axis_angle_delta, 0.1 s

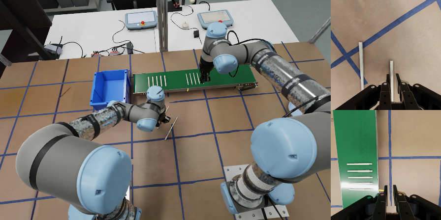R 563 -192 201, 0 0 -100, -100 0 0, 14. L 409 67 37, -1 1 -100, 50 87 0, 16. Camera 9 54 946, 46 -3 -89, -10 -100 -2

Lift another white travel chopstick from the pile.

right position: 0.0 0.0 0.0; rotation: 0.09 0.15 -0.99 0.1; gripper: 2.2
left position: 0.0 0.0 -0.2; rotation: -0.06 0.08 0.99 0.1
